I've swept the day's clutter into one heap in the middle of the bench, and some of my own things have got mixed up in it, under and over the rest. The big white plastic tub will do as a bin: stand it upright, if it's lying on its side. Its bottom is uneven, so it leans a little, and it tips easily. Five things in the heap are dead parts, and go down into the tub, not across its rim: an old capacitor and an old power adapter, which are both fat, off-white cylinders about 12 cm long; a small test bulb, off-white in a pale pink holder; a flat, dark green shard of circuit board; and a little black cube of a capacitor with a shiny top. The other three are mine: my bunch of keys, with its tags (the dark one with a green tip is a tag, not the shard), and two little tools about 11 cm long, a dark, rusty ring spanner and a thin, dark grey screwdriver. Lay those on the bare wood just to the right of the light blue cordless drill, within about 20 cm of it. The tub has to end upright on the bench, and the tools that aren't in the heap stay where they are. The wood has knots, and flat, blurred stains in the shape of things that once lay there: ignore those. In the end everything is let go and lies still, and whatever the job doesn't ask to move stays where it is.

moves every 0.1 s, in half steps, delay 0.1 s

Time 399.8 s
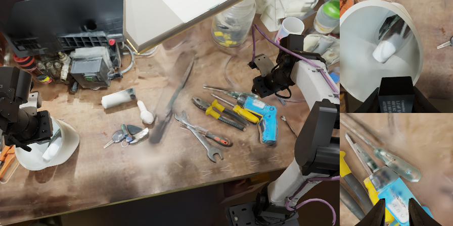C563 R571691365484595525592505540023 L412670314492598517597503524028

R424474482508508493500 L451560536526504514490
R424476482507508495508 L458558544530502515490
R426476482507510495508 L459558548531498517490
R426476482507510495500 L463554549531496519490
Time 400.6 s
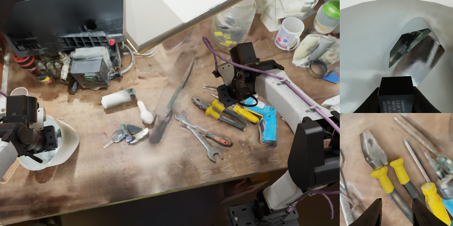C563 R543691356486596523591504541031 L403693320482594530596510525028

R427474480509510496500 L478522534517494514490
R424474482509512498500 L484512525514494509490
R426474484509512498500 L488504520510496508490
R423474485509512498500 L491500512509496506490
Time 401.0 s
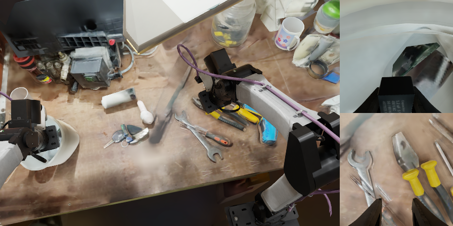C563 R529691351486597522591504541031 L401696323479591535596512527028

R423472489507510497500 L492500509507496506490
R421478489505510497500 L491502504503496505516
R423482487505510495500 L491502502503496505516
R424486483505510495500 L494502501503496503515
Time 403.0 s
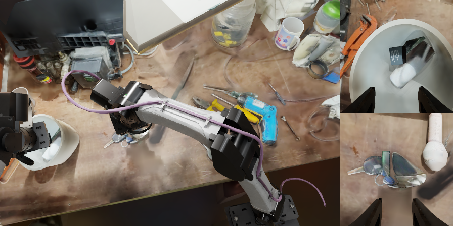C563 R469690333487597518592505538031 L404672315476590537595513529043

R482488500507504495500 L508458461
R482490498507504495500 L507454467
R486490497507502495500 L506456471
R488488499507502495500 L506460475
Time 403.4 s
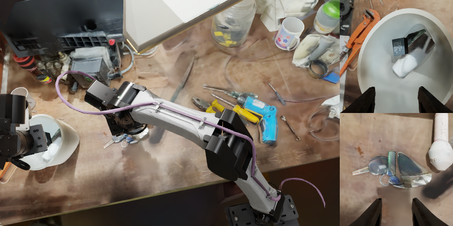C563 R466690332488598518593505537031 L405668311476590536595513529043

R496488501507502495500 L506470481
R493488503509502496500 L504470480
R494488501509502496500 L506468481504500501500
R490488500509502496500 L505464478
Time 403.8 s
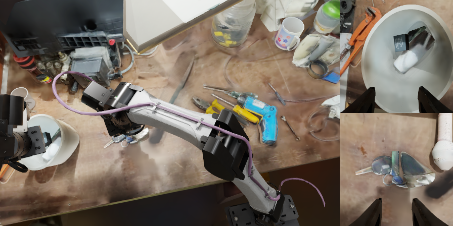C563 R464690332488598518593505537031 L405667309476591535595514529043

R489488502509502496500 L506464481
R493490503509502496500 L503470484
R499490504507502495500 L503476488
R501490504507502495500 L502478490
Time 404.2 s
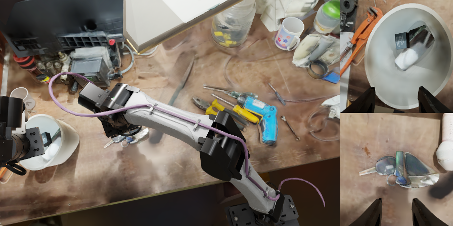C563 R463690331488598518593505537031 L406665308476590535594514530043

R501490506509502496500 L504478491
R501490506509502496500 L504478493
R501490504507502497500 L503480495
R500494502 L501488496
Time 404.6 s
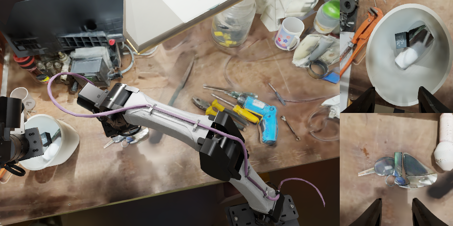C563 R463689332489597520593503537031 L406663307476590537595513530043

L501498496
hold
hold
hold
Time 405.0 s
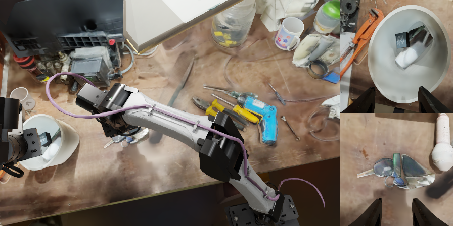C563 R463688332490597522593501536031 L406662307476590537595513530043

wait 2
R498510502
R497522503
R496550509
R496578511
R494596517
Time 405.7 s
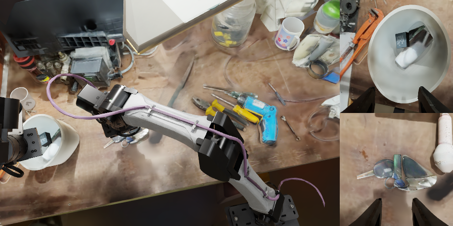C563 R463693332491597521593501536031 L406662307476590537595513530043

R487600522
R484588527
R485576532503498505500
R488554528503498507500
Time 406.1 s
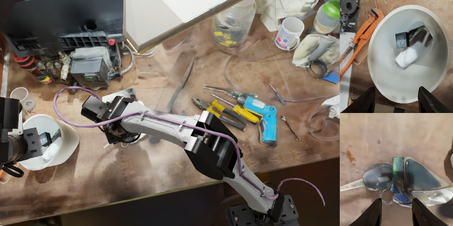C563 R462708333492598521593500536031 L406662307476590537595513530043

R493538523503498505500
R497522516
R499514512
R504512509
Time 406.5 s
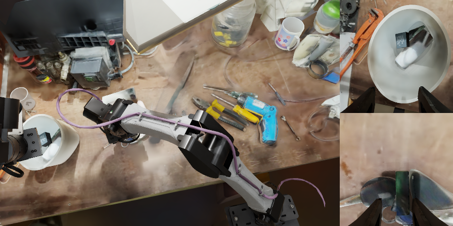C563 R460711335490597522593501536031 L406662307476590537595513530043

R507512508
R507512508
R509512506
R505508503
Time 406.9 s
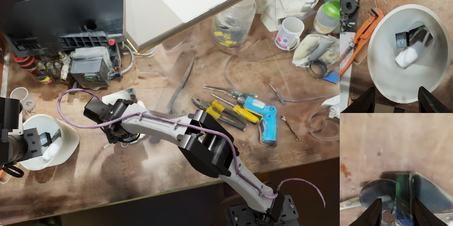C563 R460712336490597522593501536031 L406663307476590537595513530043

R502504500
R498500498500498500469
R498500498500498502469
R498500498500500502483
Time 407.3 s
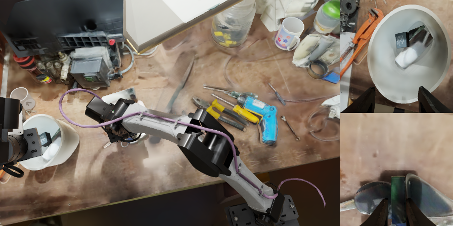C563 R461712337490597522593501537017 L406663307476590537595513530043

R500500498498500500484
R500490498498500500484
R500482498
R500452498
R500420498
R506386501
R512366503
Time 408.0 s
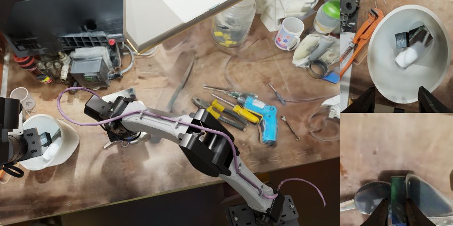C563 R461707337491597522593500537017 L406663307476590537595513530043

R525380499
R531388499
R525410497
R515420499503500507490
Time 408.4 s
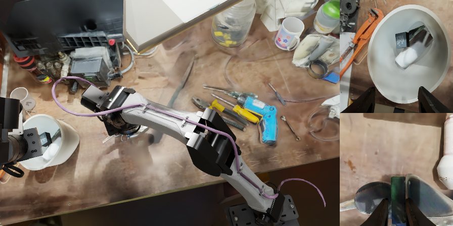C563 R464699337495598520593498537017 L406663307476590537595513530043

R502430498504500511490
R498432500506500511490
R496432501505500513490
R498434502506500511490
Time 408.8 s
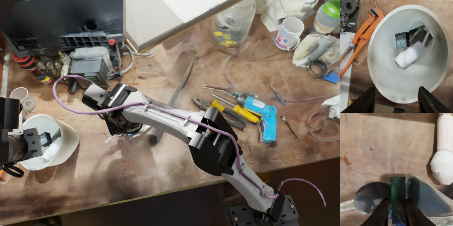C563 R465698337494598520593498537017 L406663307476590537595513530043

R496440501506500511490
R496456501504500509490
R498480502
hold
